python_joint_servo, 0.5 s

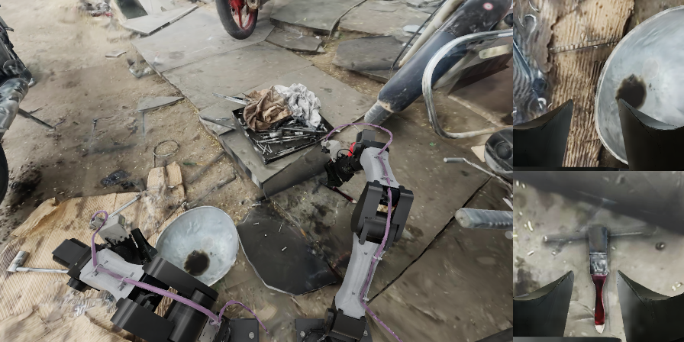R joints -17 131 116 -58 -29 -56, 492 -254 52, 40 38 -83, 69 -73 0, 50. L joints 66 88 59 -42 37 34, 201 395 65, 66 -1 -75, 32 -90 29, 54. Camera -53 64 763, 64 -2 -77, -2 -100 1
right.servo_j([-0.300, 2.281, 2.029, -1.008, -0.502, -0.979])
right.gripper.move(0.050)
left.servo_j([1.149, 1.528, 1.024, -0.730, 0.654, 0.595])
left.gripper.move(0.054)

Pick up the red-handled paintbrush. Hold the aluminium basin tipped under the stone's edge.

right.servo_j([-0.309, 2.303, 2.041, -1.015, -0.530, -0.996])
left.servo_j([1.155, 1.536, 1.027, -0.722, 0.697, 0.605])
